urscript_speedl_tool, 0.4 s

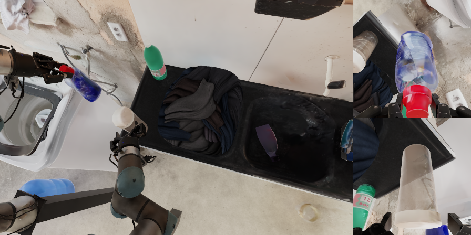R -304 718 193, -35 62 70, -88 5 -48, 87. L -495 553 383, 42 84 33, -60 -2 80, 46. Camera 960, -12 94 30, 99 13 0

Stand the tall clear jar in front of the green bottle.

speedl(in_tool([0.010, -0.002, 0.036, -0.02, 0.01, 0.02]), a=5) # right
rq_move(0) # right
speedl(in_tool([0.000, 0.000, 0.000, 0.00, 0.00, 0.00]), a=5) # left
rq_move(240) # left
